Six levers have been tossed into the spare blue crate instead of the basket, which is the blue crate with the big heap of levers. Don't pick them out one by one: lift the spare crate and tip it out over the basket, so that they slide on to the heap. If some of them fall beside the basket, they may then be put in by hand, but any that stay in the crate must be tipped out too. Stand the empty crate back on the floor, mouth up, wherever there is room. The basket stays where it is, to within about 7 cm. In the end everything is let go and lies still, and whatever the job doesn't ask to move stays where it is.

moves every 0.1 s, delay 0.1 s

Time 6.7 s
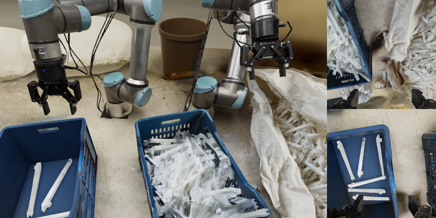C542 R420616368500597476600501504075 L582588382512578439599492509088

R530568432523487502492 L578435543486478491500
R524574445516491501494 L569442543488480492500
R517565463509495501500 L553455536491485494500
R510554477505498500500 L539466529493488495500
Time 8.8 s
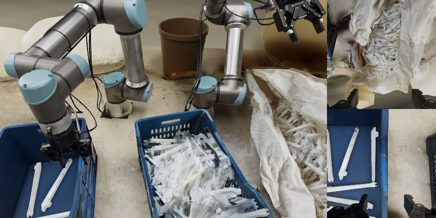C542 R430649346500600500599500517064 L609565398537564433592485536088

R499569501500499500480
R499567501500500500480
R500552501500500500486
R500539501500500500489
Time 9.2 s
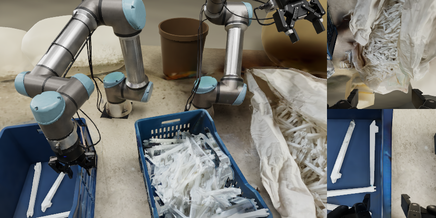C542 R430664346500600500598500518052 L609565398537564433592485536088

R500526500
R500517500
R500510500500500500460
R500506500500500500460
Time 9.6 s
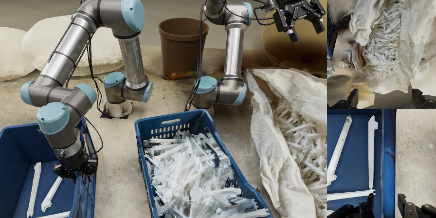C542 R430671347500600500598500518044 L609565398537564433592485537088

R500503500500500500460
hold
R500501500500500500465
R500500500500500500480
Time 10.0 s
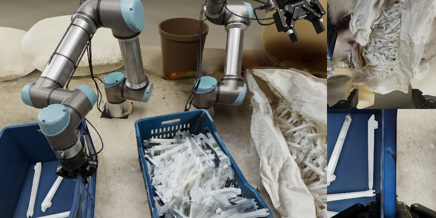C542 R430673347500600500598500518014 L609565398537564433592485536088

R499500500500500500486
R499500500500500500486
R499500500500500500486
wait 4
R499493500
R499486500
R499475500
R499464499
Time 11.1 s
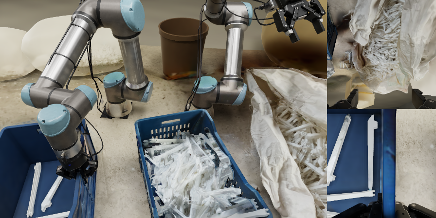C542 R430672347501600501598499518014 L609565398537564433592485536088

R500463499
R499465498
R499474498
R499481498
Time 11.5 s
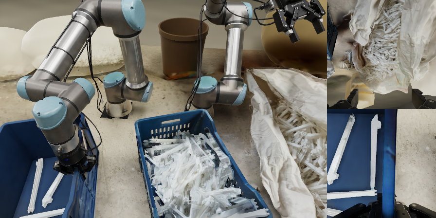C542 R430665347501600501598499518015 L609565398537564433592485536088

R499487498
R499491498
R499493498
R499494499
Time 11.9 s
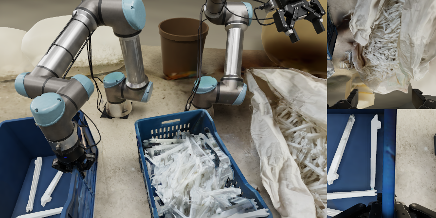C542 R430663347501600501598499518015 L609565398537564433592485536088

R500495499
R500496499
R500497499
hold
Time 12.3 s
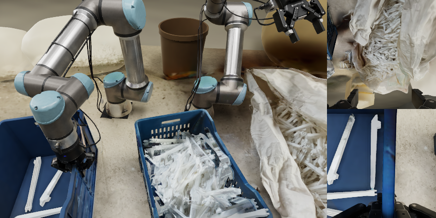C542 R430661347501600500598499518015 L609565398537564433592485536088

hold
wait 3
R502497501
R504492502500500498490
R509481504501500496490
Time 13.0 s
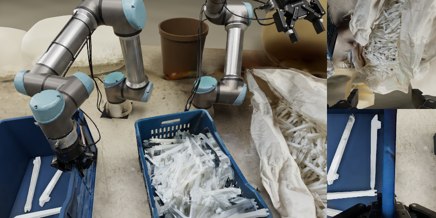C542 R430661346500600500598500518015 L609565398537564433592485536088

R513470505501500494490
R520453508501501490490
R526439511502501487490
R534423515502501484490
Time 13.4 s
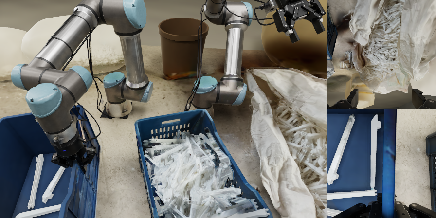C542 R433654348505600501598495518015 L609565398537564433592485536088

R540410518503502481490
R544401520503502479490
R547395522503503477490
R549393523503503476490
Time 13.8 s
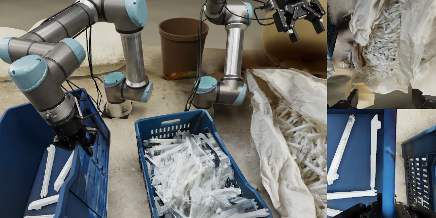C542 R442634352520598504597480516015 L609565398537564433592485536088

R551392524503503476490
R552392525503503476490
R553392526503503475490
R556393527503503475490
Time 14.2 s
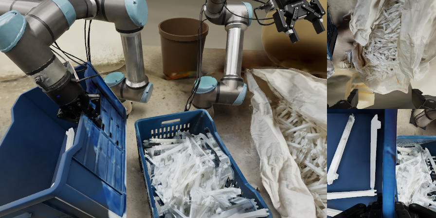C542 R454608357539592506591461513015 L609565398537564433592485536088

R557395527503502474490
R562398527503501474490
R565401527503500474490
R572406527503497474490
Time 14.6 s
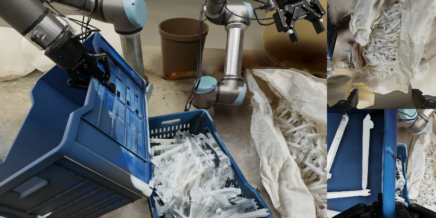C542 R467583364557582508581443511014 L609565398537564433592485536088

R578410526503495473490
R585417527501492473490
R590423528499489473490
R593432531495486471490
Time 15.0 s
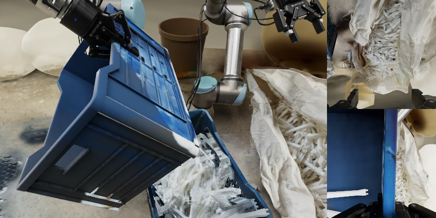C542 R485561371573568512566426512014 L609565398537564433592485536088

R594440533492484470490
R586451534489484468490
R578460533487484467490
R563472529487485466490
